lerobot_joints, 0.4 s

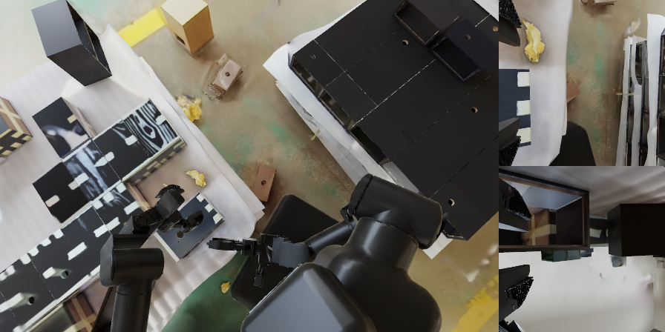R joints 15 -12 57 -86 84 33 -31, 295 72 105, 90 43 0, 0 0 100, 42. L joints -65 33 -78 -98 19 36 -60, 412 -29 188, -17 -53 -83, -95 30 0, 82. Camera 227 -84 1056, 10 -16 -98, -86 -51 0
{"right_j1.pos": 15.3, "right_j2.pos": -11.6, "right_j3.pos": 57.1, "right_j4.pos": -85.5, "right_j5.pos": 84.5, "right_j6.pos": 33.0, "right_j7.pos": -30.6, "right_grip.pos": 51, "left_j1.pos": -65.1, "left_j2.pos": 32.7, "left_j3.pos": -77.6, "left_j4.pos": -98.1, "left_j5.pos": 18.8, "left_j6.pos": 35.9, "left_j7.pos": -60.2, "left_grip.pos": 100}

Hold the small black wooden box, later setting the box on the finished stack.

{"right_j1.pos": 15.3, "right_j2.pos": -11.6, "right_j3.pos": 57.1, "right_j4.pos": -85.5, "right_j5.pos": 84.5, "right_j6.pos": 33.0, "right_j7.pos": -30.6, "right_grip.pos": 51, "left_j1.pos": -75.4, "left_j2.pos": 34.4, "left_j3.pos": -90.1, "left_j4.pos": -97.1, "left_j5.pos": 31.5, "left_j6.pos": 31.8, "left_j7.pos": -51.5, "left_grip.pos": 100}
